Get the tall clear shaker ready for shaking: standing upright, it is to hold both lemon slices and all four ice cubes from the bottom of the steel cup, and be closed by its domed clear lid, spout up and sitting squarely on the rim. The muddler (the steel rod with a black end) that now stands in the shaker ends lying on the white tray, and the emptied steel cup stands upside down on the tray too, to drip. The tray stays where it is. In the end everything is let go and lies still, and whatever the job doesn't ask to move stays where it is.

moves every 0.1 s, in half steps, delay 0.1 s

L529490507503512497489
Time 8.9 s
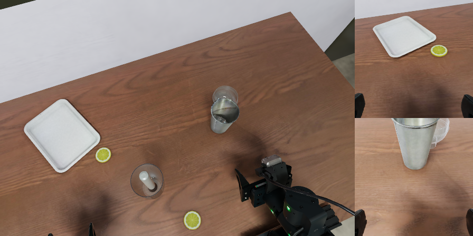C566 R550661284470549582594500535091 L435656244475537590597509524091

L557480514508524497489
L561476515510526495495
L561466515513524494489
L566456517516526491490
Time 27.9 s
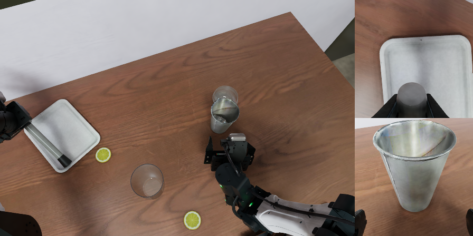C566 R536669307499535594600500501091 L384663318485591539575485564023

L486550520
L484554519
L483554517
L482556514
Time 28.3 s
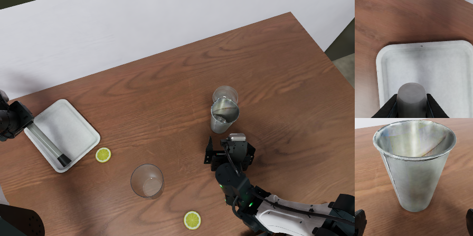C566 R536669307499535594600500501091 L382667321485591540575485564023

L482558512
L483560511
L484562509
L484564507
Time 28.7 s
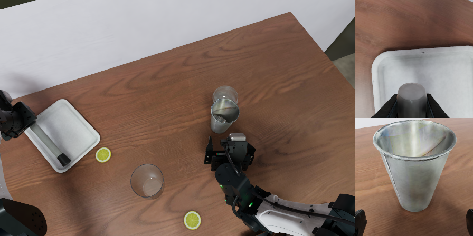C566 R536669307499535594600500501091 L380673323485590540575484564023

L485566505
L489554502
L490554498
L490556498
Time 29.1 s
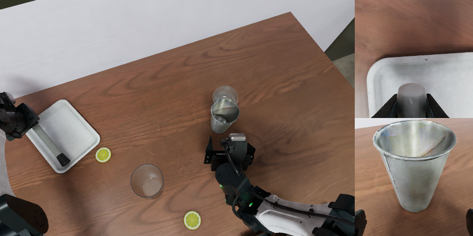C566 R536669307499535594600500501091 L379677325484590541575484564023

L491560496
L493556495
L494554493494502500500
L495556491494502500500
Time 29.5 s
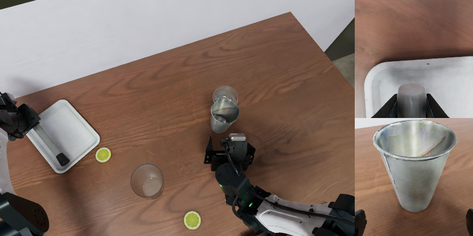C566 R536669307499535594600500501091 L378680326484590542575484564023

L497558490493502497500
L498554489493502497500
L497550490493502497500
L498548489493502497514
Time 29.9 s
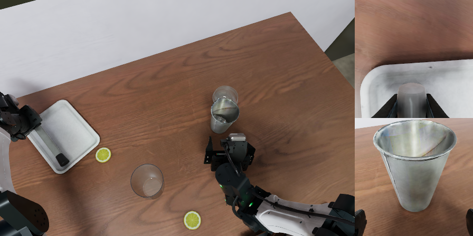C566 R536669307498535594600500502091 L378682326484589542575484564023

L498544489493502497512
L498544489493502497505
L499542491492502499500
L501542492492502499500
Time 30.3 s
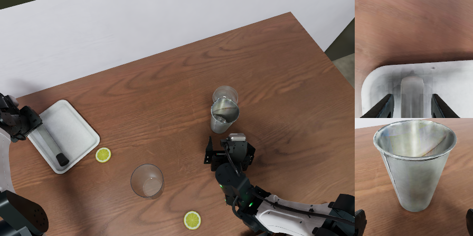C566 R536669307498535594600500502091 L378683326484589542575484564035

L501538492494502498500
L500524494
L500508496
L498500499
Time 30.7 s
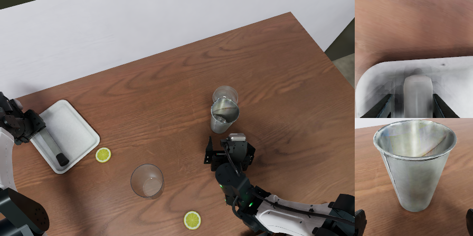C566 R536669307498535594600500502091 L378688325485591539575485564035

hold
hold
hold
hold
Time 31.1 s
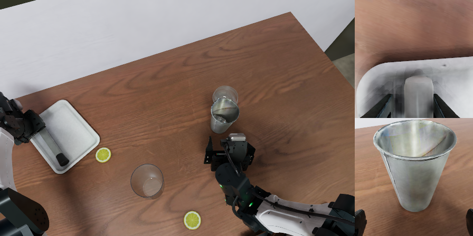C566 R536669307498535594600500502091 L378688325485591540575485564035

R505504530500502500500 L499474504503500503500
R512508558502504501500 L497450507507500505500
R512506558 L496444509509500506500
R505508553 L496438509509500506500
R499506553 L496432509510500506500
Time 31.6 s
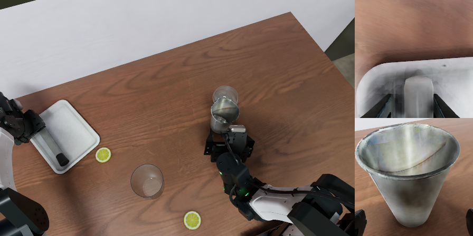C566 R537671315501534594600501499091 L378688325485591540575485564035

R497502542 L496432509510500506500
R498502538 L496420511512500507500
R501500537 L495410513514500508500
R502500533 L495406513514500508500
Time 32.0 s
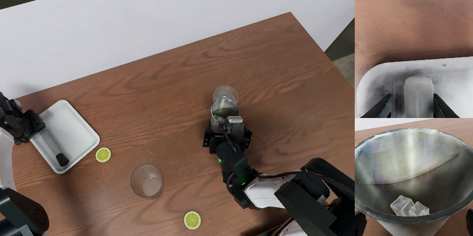C566 R536672322500535594600501500091 L378688325485591540575485564035

R502500529 L495402513516500508500
R501500526 L495402513516500508500
R501500526 L496404511516500508500
R501498520 L496412511514500508500
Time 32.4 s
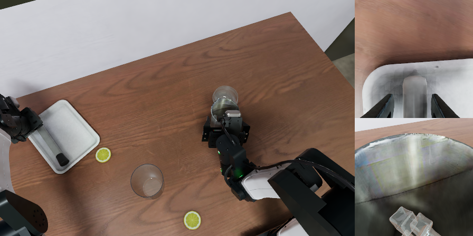C566 R535673326499535594600501500091 L377684325484589542576484563035

R502498516503498499500 L496418511512500507500
R504496512 L494420510512500507500
R505498510 L493414512513500510500
R505496510 L492408514515500510500
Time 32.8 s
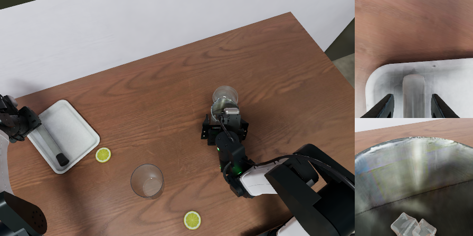C566 R535673328498535594600500502091 L377682325483589542576484563035

R505496509 L494410515515500510500
R508496507 L494410515516500508500
R509498506 L494414515514500508500
R509498506 L495418513514500508500
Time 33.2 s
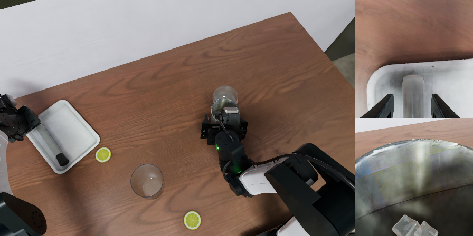C566 R534673328498535594600500502091 L377681325483589543576484563035

R507496505502502501494 L495420513514500508500
R506498502502500501494 L494420515514500508500
R504498501502500501488 L495428513512500507500
R503500499500500500488 L496448509510500506500
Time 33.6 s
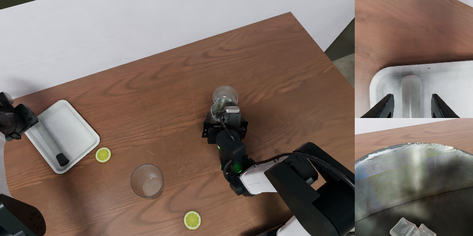C566 R535673329498534594600501502084 L377676326481587545576483563035

R501504498499500497488 L499476504
R501502498498500499488
R501504498498500499494 L503520497
R501502498498500499494 L503522497
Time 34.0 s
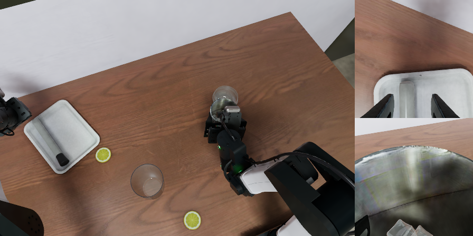C566 R535673329498534594600501501076 L376668328479584550577483562035

R501502498498500499494 L503522497
R501502498498500499504 L503522497
L503520497
L503516499
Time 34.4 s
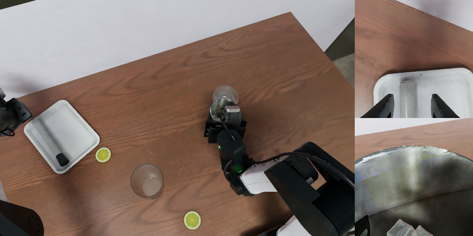C566 R535673329498534594600501501076 L376669327479584549577483562035

L502510501
L500510500
L500508500
L500508500
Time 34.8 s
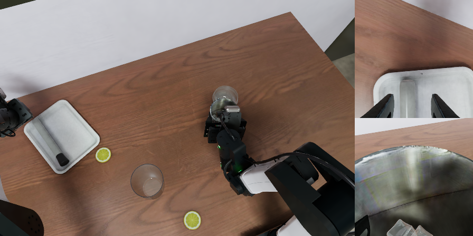C566 R535673329498534594600501501076 L376669327479585549576483562035

L502508501
L502508501
L500508500
L500508500
L500508500
L500508500
L500508500
L500506500
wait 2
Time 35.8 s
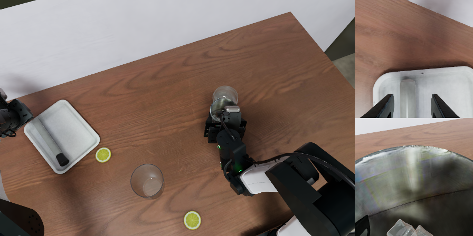C566 R535673329498534594600501502076 L376670327480585548576483562035

hold
hold
R491456484502498501500
R479408470506496502500
R472374457508494507500
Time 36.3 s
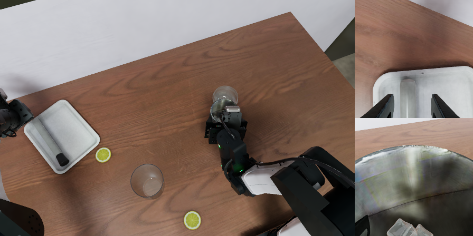C566 R536672327499538592600498502076 L376671327480585548576483562035

R465348458511494515500
R464370454505494521500
R456382459502494527500
R453400471504494529500
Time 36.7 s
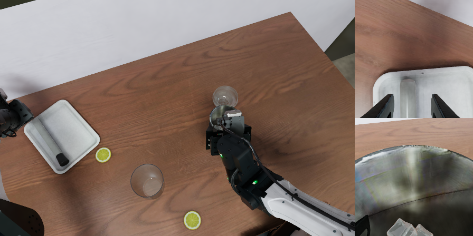C566 R533660315493547588599496510076 L376671327480585548576483562035

R455406467501492530500
R455408456495490530500
R453406456494488532500
R448390445491486539500
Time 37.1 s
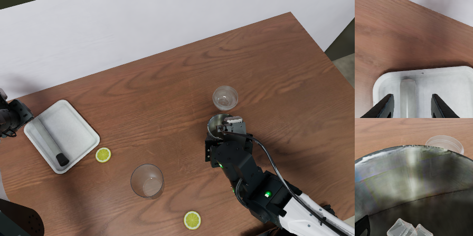C566 R529654305486556582599501515076 L376671327480585548576483562035

R448384430487482540500
R447384428484482541500
R446390436486484542500
R448404445486486535500
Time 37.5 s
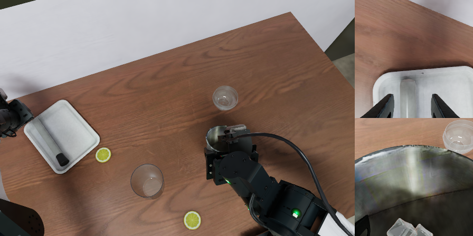C566 R526644291474566571596513524076 L376671327480585548576483562035

R447414443485486533500
R446416440484486535500
R447418443484486535500
R439426442484488535500
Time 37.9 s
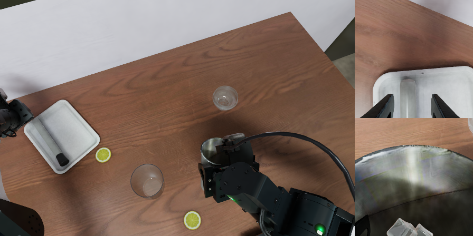C566 R520637280462572559592524530076 L376671327480585548576483562035

R432432439482486534500
R431442441482488529500
R427454446481490527500
R422464448481490527500
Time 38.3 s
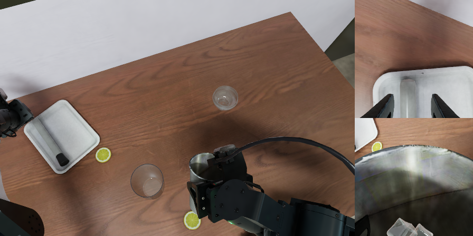C566 R512633269451574546587536535076 L376671327480585548576483562035

R419468449481490527500
R413472453482490529500
R407476457483492528500
R406484459483492526500
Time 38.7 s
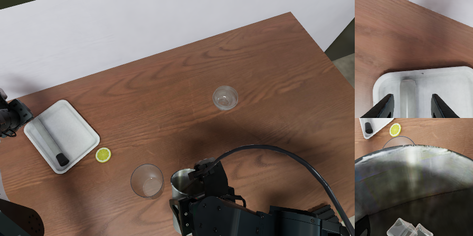C566 R502635260444575534582545536076 L376670327480585549576483562035

R408494462485492522500
R409500464485492522500
R418506468486492518500
R441506475489494513500
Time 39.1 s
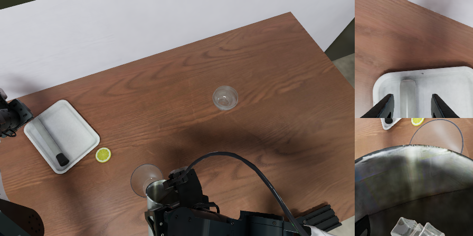C566 R489637255436572526576554536076 L376670327480585549576483562035

R450508478492494510500
R452506481494496510500
R451506483494496510500
R459506484494496509500
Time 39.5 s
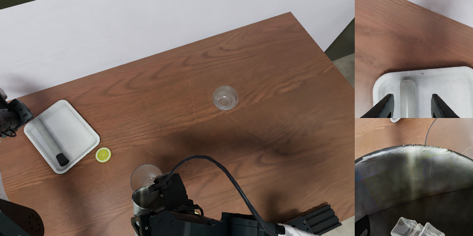C566 R482640252434572521574558535076 L376670327480585549576483562035

R462502487496496509500
R466500487496496509500
R468498488496498509500
R470498488496498509500
